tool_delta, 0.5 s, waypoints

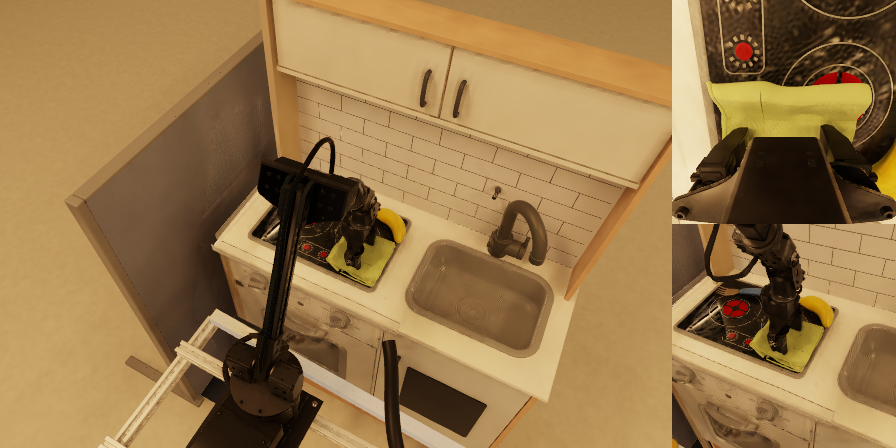R 49 786 563, 2 100 5, 46 -5 89, 56. Camera 811, 0 78 62, 100 0 0

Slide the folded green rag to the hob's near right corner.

R492498502502500502500
